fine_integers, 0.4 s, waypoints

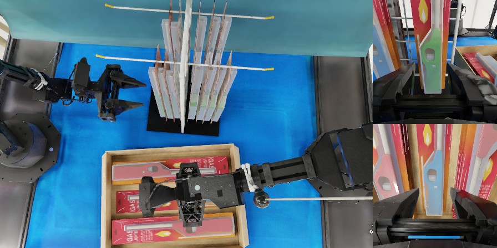R -112 -31 87, -1 0 -100, 99 12 -1, 50. L 143 121 156, -1 -100 1, -100 1 1, 50. Camera -141 -16 916, 27 1 -96, 6 -100 1
-11245,-3067,8658,-20761,-23472,106,4961,14330,12150,15579,12006,-12022,11943,4963

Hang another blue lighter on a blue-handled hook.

-11229,-3168,4033,-20878,-23609,305,5018,14299,12138,15541,11977,-12048,11953,4978
